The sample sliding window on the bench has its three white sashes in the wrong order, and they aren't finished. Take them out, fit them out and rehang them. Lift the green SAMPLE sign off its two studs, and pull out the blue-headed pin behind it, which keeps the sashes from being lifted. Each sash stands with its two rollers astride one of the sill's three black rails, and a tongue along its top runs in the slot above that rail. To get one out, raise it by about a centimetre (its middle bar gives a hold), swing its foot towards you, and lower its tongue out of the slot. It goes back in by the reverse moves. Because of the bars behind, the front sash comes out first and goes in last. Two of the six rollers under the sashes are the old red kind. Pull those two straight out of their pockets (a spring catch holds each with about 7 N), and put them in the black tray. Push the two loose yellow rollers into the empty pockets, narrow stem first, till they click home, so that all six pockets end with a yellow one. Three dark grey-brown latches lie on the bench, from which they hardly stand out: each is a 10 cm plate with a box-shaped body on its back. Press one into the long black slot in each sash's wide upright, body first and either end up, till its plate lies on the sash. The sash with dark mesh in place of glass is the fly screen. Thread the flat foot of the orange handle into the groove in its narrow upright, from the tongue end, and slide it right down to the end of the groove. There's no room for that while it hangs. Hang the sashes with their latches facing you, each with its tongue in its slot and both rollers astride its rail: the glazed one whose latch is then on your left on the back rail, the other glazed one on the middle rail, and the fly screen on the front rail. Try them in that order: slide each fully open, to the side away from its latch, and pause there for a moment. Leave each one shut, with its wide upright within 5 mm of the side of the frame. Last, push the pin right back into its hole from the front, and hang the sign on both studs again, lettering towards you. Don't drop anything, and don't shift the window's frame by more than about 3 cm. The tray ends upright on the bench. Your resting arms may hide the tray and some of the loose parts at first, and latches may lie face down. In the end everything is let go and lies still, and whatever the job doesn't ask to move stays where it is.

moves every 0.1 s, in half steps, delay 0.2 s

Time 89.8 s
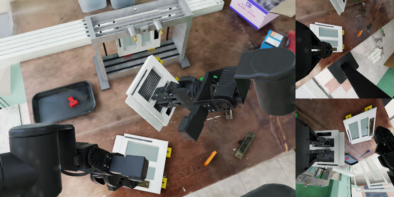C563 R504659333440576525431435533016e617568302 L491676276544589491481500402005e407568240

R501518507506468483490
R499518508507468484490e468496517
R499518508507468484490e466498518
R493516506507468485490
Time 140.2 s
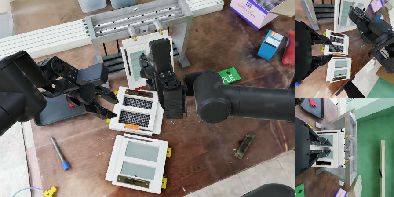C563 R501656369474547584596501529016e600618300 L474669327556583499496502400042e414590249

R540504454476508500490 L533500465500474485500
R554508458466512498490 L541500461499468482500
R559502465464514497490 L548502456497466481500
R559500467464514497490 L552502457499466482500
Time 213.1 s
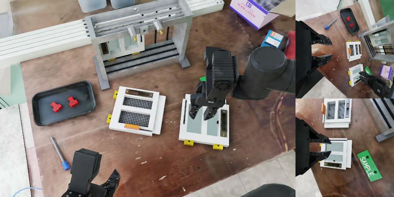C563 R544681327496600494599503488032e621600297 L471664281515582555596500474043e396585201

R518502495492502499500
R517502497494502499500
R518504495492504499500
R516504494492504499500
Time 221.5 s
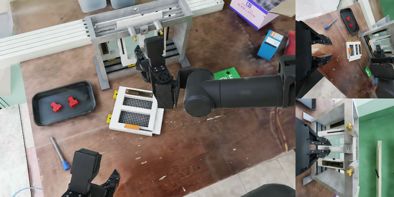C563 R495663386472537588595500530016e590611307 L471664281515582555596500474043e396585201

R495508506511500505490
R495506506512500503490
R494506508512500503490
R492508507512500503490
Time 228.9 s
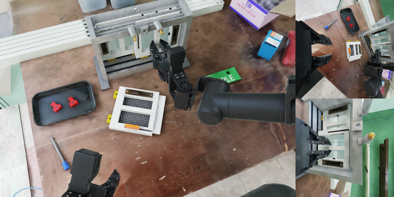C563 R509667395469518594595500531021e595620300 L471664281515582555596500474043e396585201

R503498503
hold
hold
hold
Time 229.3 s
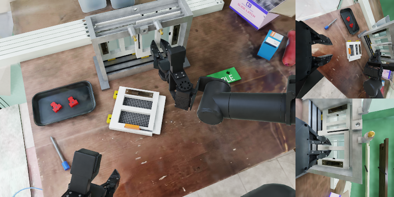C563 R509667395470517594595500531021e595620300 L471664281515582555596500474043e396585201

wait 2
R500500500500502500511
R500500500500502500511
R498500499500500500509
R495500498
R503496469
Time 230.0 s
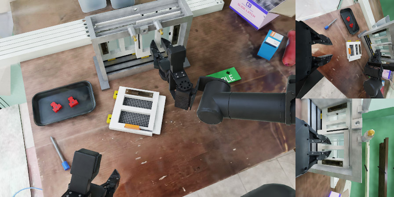C563 R510667396471517594595500530030e595620300 L471664281515582555596500474043e396585201

R514492440
R522496427
R516502450
R509496451507490494500
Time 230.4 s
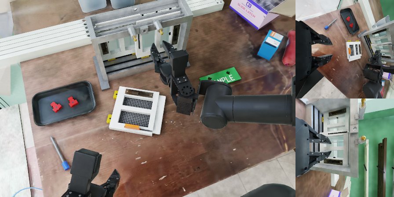C563 R511665391471517594595500530032e598619299 L471664281515582555596500474043e396585201

R509488441515482487500
R508496447520478480500
R502498461521474479500e535492485
R496498474521474479500e529492489
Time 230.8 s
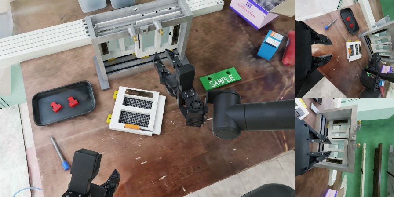C563 R512662378463511592592492538032e606617297 L471664281515582555596500474043e396585201

R498496479522476479500
R495496482522476479500
R495498487523476478500
R494496489523476478500
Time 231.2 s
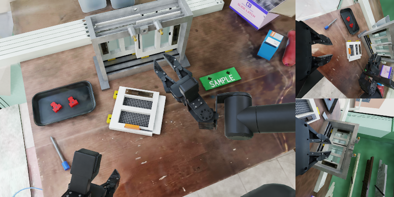C563 R511660373449504586583475550032e611615296 L471664281515582555596500474043e396585201

R494496489522476479500
R496496489522476479500
R496496489522476479500
R496496489522476479500
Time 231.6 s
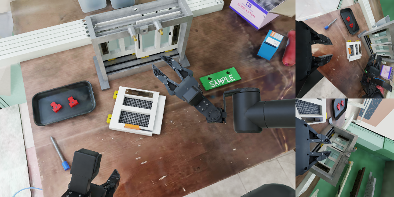C563 R508659369433499574565452559032e614612296 L471664281515582555596500474043e396585201

R494498489522474479500
R493498490522474479500
R495498491524476480500
R493498490524476480500
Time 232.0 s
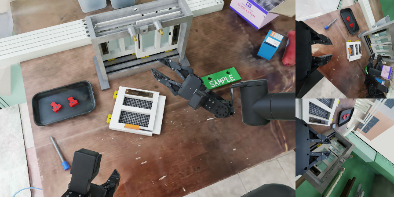C563 R506658366420499559545434560032e615609297 L471664281515582555596500474043e396585201

R493500490523476478500
R491500490522476479500e500492504
R493498490524476480500e498494505
R493500490524476480500
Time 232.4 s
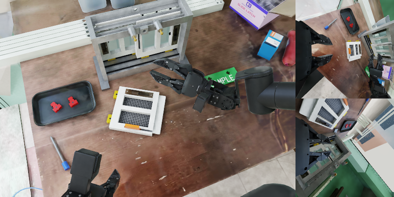C563 R503658363410503544524419554032e615606299 L471664281515582555596500474043e396585201

R491500491524474480500
R487500490522474481500
R490502489522476481500
R489502486524474480500
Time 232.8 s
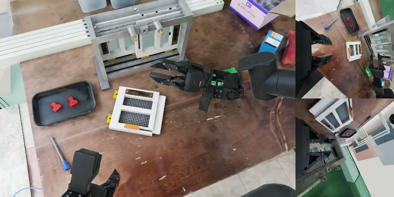C563 R502658360404510527502409542032e613604301 L471664281515582555596500474043e396585201

R488504488524474480500
R487504490522474479500
R488506488522474479500
R488504488524474480500
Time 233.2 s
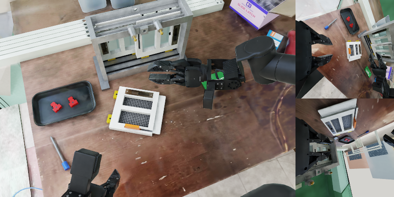C563 R500659357403521512482405525032e609600304 L471664281515582555596500474043e396585201

R488506488524474480500
R488506488522474481500
R488508488522474481500
R488510488524474480500
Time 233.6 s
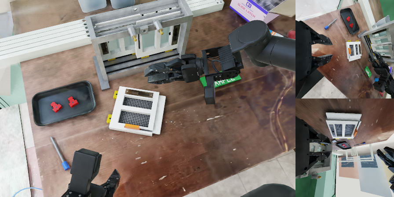C563 R498661355405533500468406507032e604597307 L471664281515582555596500474043e396585201

R486508487524474480500
R486508487522474479500
R486510487522474479500
R489512486524474480500e465484510
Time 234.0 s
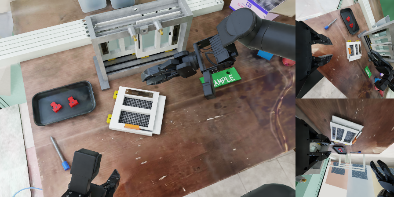C563 R496663352413548488454413482032e596592311 L471664281515582555596500474043e396585201

R489514486524472480500e465484509
R485512485522472481500
R482510486522474481500
R487514485523474482500
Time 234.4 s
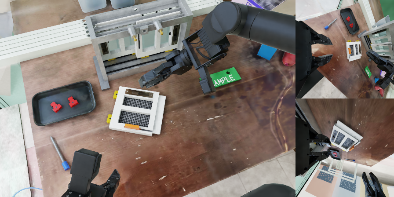C563 R494667349425563482447426459032e590588313 L471664281515582555596500474043e396585201

R489516484524472480500
R488518482522472479500
R486518483522474479500
R488520482522474479500
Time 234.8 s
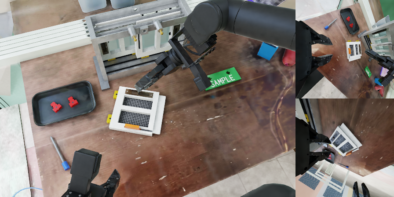C563 R492669347436574481447439440032e583584314 L471664281515582555596500474043e396585201

R490520483522472479500
R490520483522472479500
R489522484522472479500
R489522484522472479500
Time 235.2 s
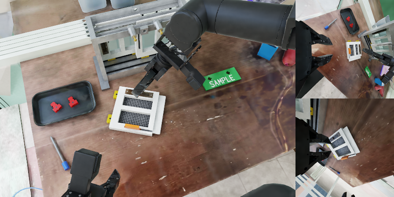C563 R490674344453587485454461421032e574580315 L471664281515582555596500474043e396585201

R490522483522472479500
R493512486513484486500
R494512489511486490500
R498514495515484487500
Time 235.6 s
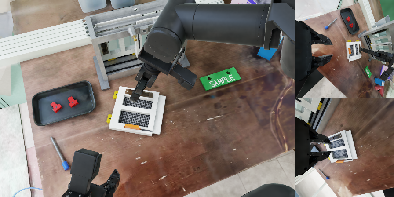C563 R488677342466594491464478409032e566577314 L471664281515582555596500474043e396585201

R494516489515482487500
R494512489512484488500
R498514490512484488500
R495514491515484487500e475510493
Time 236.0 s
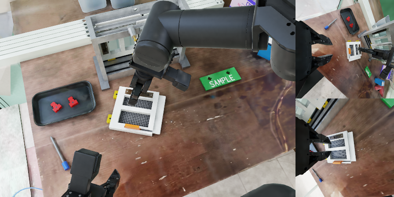C563 R487680340475597497473490404032e560576313 L471664281515582555596500474043e396585201

R497512492511486490500e480512495
R493506486502494496500
R499504493
hold
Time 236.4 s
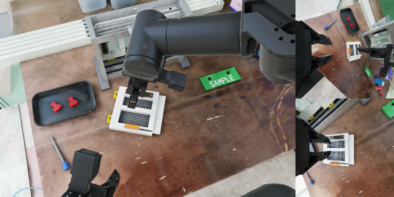C563 R486682340483598503482500402032e556576312 L471664281515582555596500474043e396585201

hold
hold
R492530499 L483508503506488501492
R485558500 L466516507514476502492
R489560495 L471522496509480500494
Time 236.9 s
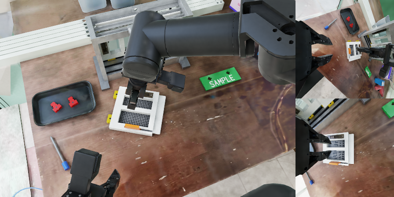C563 R486683339483598503482500402032e555577311 L470664281514581557597501475043e396585200

R497540497 L471526491509478500500
R497526501 L457524503516470503500
R499514502500500500469e503522499 L456532496514466502500
R501508498500500500469e506518501 L454534495514466502500
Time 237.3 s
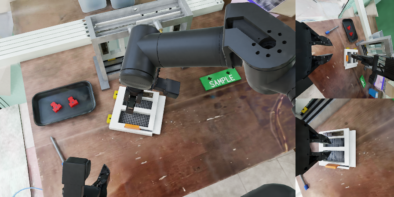C563 R484692339483598503482500402032e551583310 L463667284502574567600504492037e396589195

R498502495499502502477 L456536496515468500500
R500502500500500500485 L455538497515468500500
R501502498500500500485 L455536497514468502500
R501500498500500500485 L456534500516468503500
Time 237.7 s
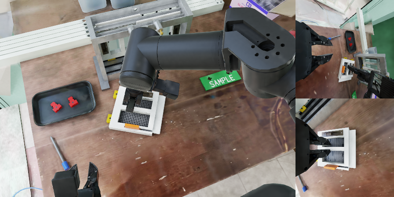C563 R484693339483599503482500402016e551585310 L452671285483564575598505518037e397595196

R499472497499498502490 L463530499513472501500
R499442497498496505490 L470528498510478502500e514542513
R494418504499496506490e532464512 L471520502512480503500e515542507
R493438510e523480508 L482516501506486501500
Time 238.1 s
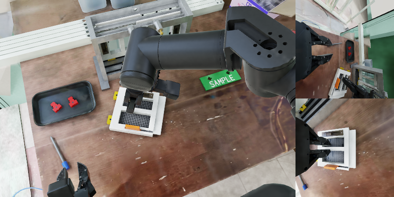C563 R484691338483598502484499401016e553584311 L443676285465555576592504540037e399603201

R484444493496492518490 L475518502509482500500
R480438480491482529490 L459520508517472501500
R482432486492480533490 L474520504510482502500
R480436487492480533490 L497510501e509520491
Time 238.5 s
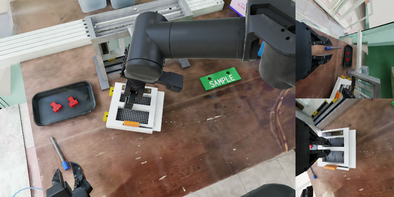C563 R482679336475597498489495401016e560580313 L436679286453548574585501553037e402609203

R483446484485484533490 Le505510480
R485450489481490533490
R491458496476498529490
R494464499472504525490
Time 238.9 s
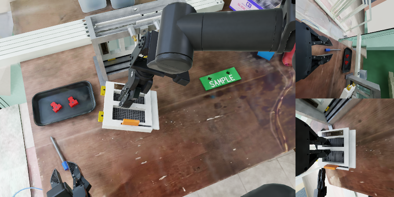C563 R479669332454588484505485401016e574578315 L435681286449546573582500557037e404614203

R495470506467510520490
R496474509466514518490 Le503506484
R499480513467516514490 Le505508480
R499482513466516513490
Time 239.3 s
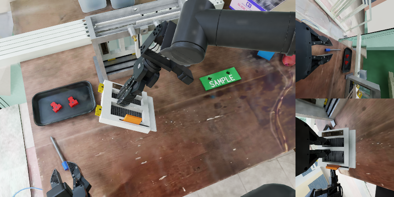C563 R478663330442576470506467406016e580581315 L435681286449546573582500557037e404614203

R500486515465518510490
R500488515465518510490
R499488513465518509490
R501490513465520509490
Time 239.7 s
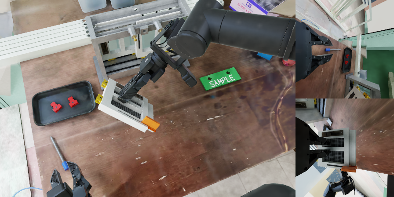C563 R479661332431560459499442418016e579587314 L435681286449546573582500557037e404615201

R500490511465520509490 Le504506482
R501490512465518509490 Le505508480
R501490513465518509490
R500492515465520509490
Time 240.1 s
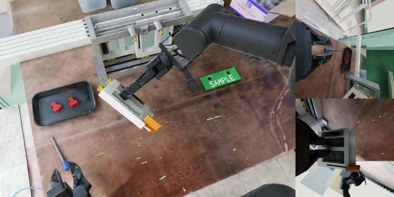C563 R480660334423546455492424436016e578593313 L435681287450546573582500557037e405615199

R502494516467522509490
R502494514466522511490
R504494515466522511490
R504494515466522511490
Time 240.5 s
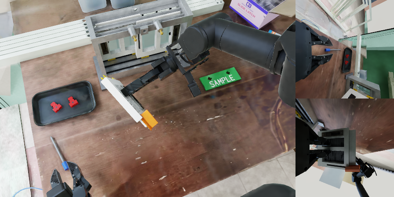C563 R481659337415531458489410457016e575599312 L435681286449546573582500557037e405615198

R503494517466524511490 Le506506483
R503494517468524512490 Le506508483
R506496516468524512490
R509496519468524512490
